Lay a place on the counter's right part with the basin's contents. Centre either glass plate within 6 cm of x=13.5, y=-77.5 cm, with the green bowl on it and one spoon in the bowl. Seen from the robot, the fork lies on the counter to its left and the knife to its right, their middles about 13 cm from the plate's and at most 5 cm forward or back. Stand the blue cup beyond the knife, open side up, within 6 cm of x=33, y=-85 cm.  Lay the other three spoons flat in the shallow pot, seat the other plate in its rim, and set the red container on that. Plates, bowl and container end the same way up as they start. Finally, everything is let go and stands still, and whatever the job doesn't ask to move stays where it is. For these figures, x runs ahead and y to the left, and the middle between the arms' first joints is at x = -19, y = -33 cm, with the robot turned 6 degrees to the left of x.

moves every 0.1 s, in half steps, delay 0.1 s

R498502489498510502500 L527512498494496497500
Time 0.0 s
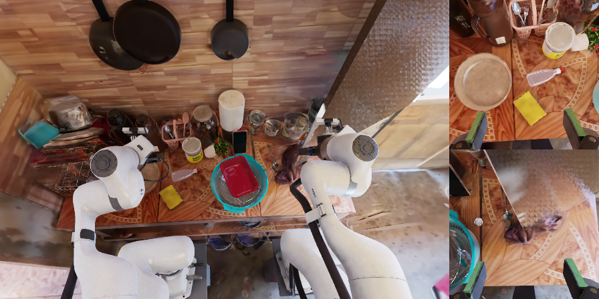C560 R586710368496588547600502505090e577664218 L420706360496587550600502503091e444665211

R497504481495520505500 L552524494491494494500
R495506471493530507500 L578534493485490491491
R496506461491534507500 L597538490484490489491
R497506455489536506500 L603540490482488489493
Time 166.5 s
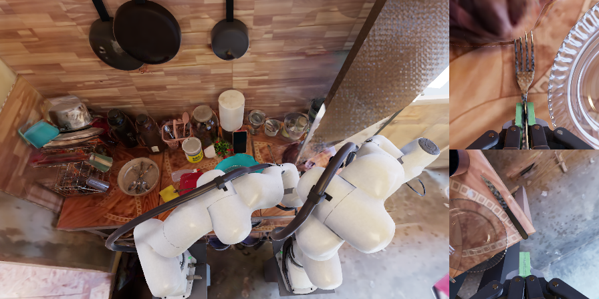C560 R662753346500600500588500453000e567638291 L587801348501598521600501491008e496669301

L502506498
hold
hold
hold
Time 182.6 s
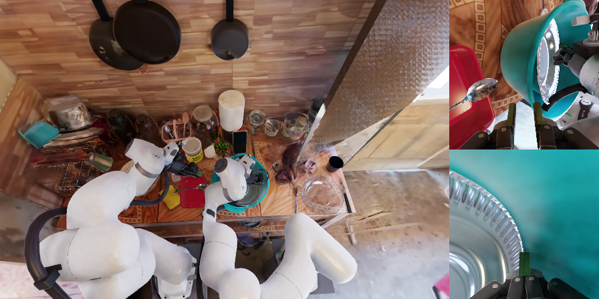C560 R541788364554584509583446509000e507700243 L466755362568573497573432496025e423638266

R490508472493522519500
R490506472493522519500 L525500498
R488506472495522519500 L551500498
R488502474495520517500 L573500498
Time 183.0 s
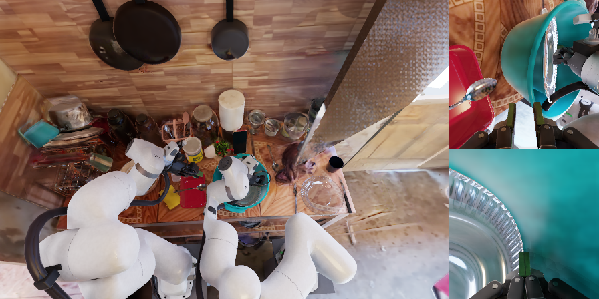C560 R541790362549587505587451504000e507698244 L467755362568573496573432496025e423638266

R486500475493518515500 L581502501
R486500475494516513500 L573504502
R486500475494516513500 L560504504
R486500475494514511500 L546502505
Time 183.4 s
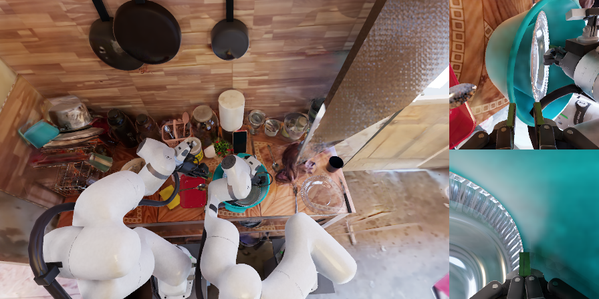C560 R541790361545589503589455499000e507696245 L479755360568573495573432495025e424638267

R486500475492514511500 L535502508
R486500475492512511500 L529504509
R483500477492512511500 L525504508
R483500477492512511500 L523504508
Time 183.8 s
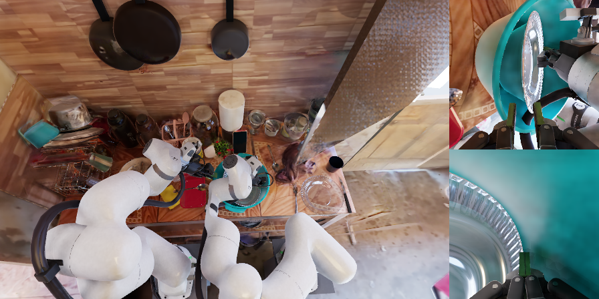C560 R541791361544590502590456497000e507695245 L484754360568573495573432495025e425638267

R484500475492512511500 L523506508
R484500475492512511500 L523506508
R484500475492512511500 L521506509
R483500477492510511500 L515506509
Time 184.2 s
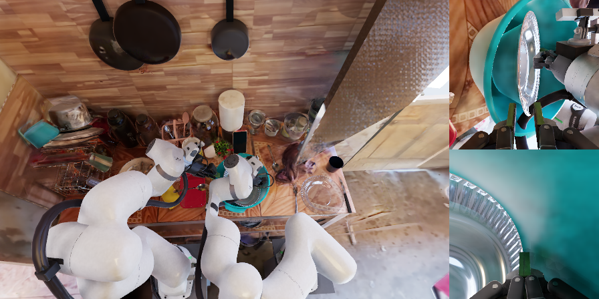C560 R541791360542591502591458496000e507695245 L487754360568573495573432495025e425638267

R485498479492510509500 L509508510
R485498479492510509500 L504508511
R485496481493508507500 L502508511
R484496483493506507500 L502508511
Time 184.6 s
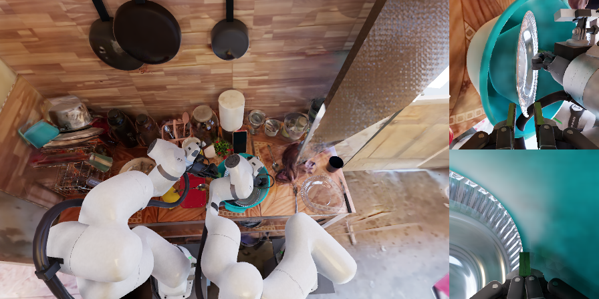C560 R541792359541591500591459494000e507694246 L488754360568573495573432495025e425638267

R487494490495504505500 L502508511
R490494496 L503508509
R494494501 L501508506
R499496504 L501506504
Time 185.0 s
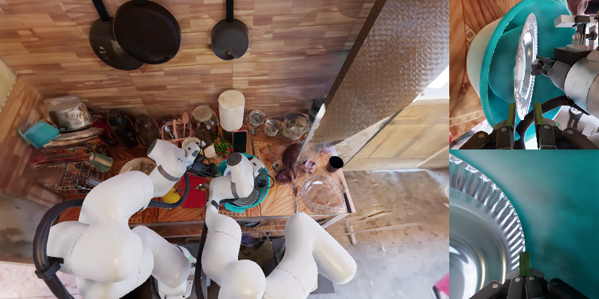C560 R539792357537593496593463492000e508691247 L489754361568573497573431497025e425638268

R501498504 L500506502
R501498504
R501498506
R501500506
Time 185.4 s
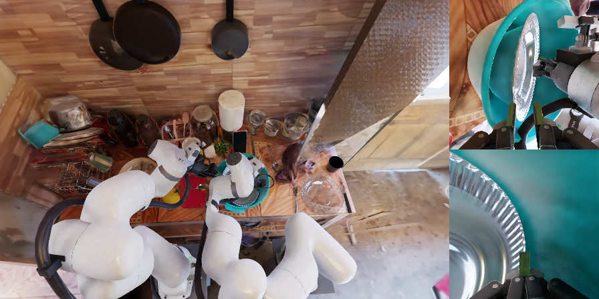C560 R539791357537593496593463493000e508690247 L489755361568573497573432497025e426638268

R501500504
R501500504 L499498504
R503500505
R503500505
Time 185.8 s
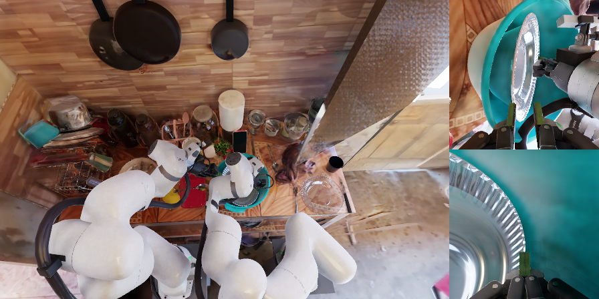C560 R539791357537593496592462493000e508690247 L489755361568573497573432496025e426638268

R503500505
R503500505
R503500505
R503500505
R503502505
R502502502
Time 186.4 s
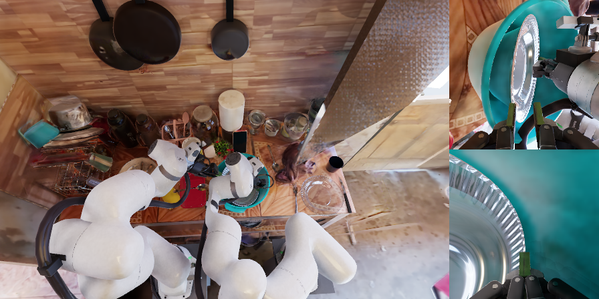C560 R539791357538593496592462493000e508690247 L489755361568573497573432496025e426638269

hold
hold
hold
hold
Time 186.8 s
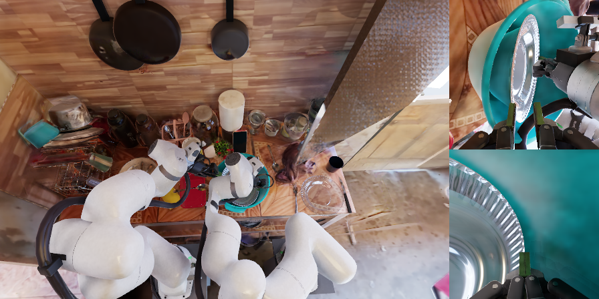C560 R539791358539592497592461493000e508691247 L489755361568573497573432496025e426638269

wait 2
L500512498499500506500
L502524498500500514500
L507536497501500518500
L511546496500500522500
L515548494499500518500
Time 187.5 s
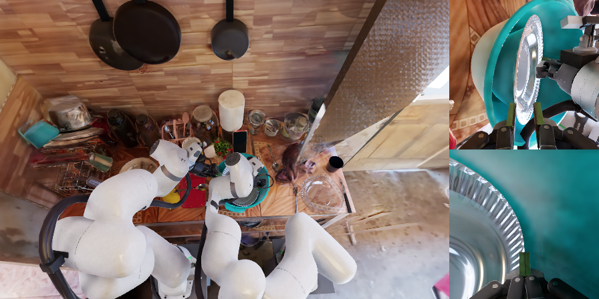C560 R540791358539592497592461493000e508691247 L489757361565576497575434495025e427638270

L519544493498498512500
L519538495497496508500
L515528496499498506500
L512522498
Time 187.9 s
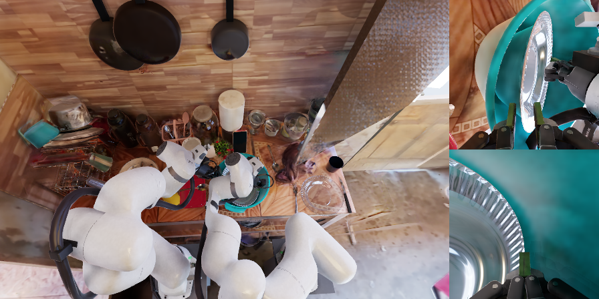C560 R540791358539592497592461493000e508691247 L491763361562579496578438496025e430637274

L514518500
L516518503
L516518503
L514516502
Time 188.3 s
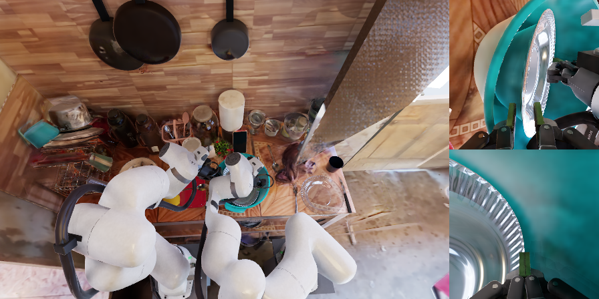C560 R540791358539592497592461493000e508691247 L493765360561579496579438496025e432637276

L510514502
L508510503
L506508503
L506506503
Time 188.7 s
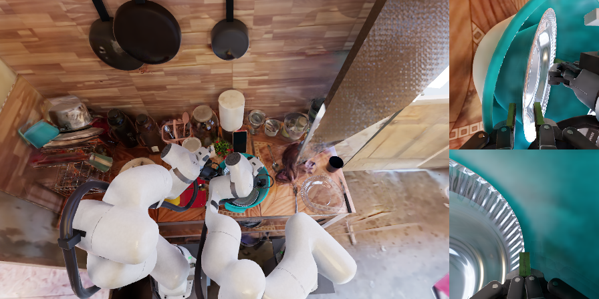C560 R539791358538592497592462493000e508691247 L494767360561579496579439496025e433637278

L506504503
L506504501
L506504501502500502474
L504502501502500502474
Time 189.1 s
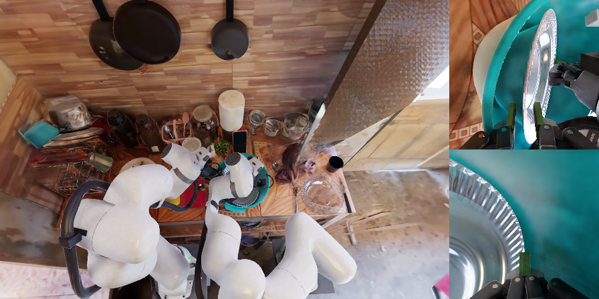C560 R539791358538592497592462493000e508691247 L494767360561579496579439496024e434637278

L502502500502500502478
L500500500500498500488
L498502500500498500492
L498502500500498500492
